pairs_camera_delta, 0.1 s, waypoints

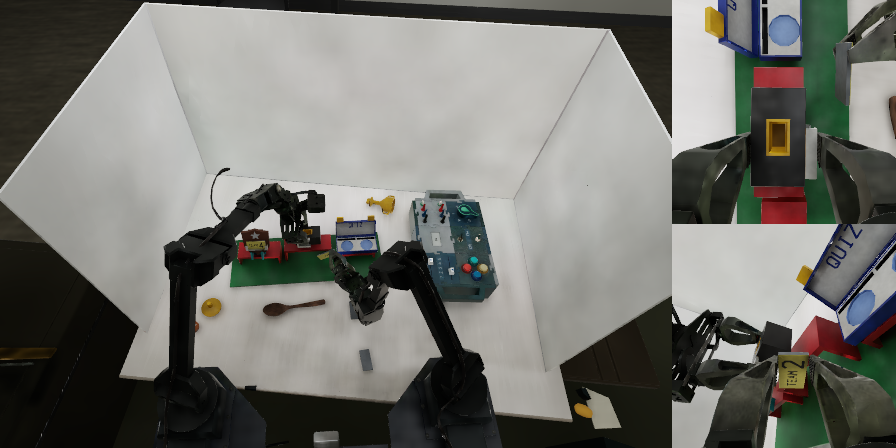R -5 92 1104, -42 -69 59, 36 47 81, 28. L -92 31 1120, 34 53 78, 6 81 -58, 51. Camera 1059, 1 -57 -82

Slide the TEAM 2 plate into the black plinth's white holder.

R: position x=-6 y=-10 z=+0 rotation rx=-1.9 ry=-7.5 rz=+11.9 grip=-28 | L: position x=-2 y=-3 z=-1 rotation rx=+0.3 ry=-0.3 rz=+0.0 grip=-42
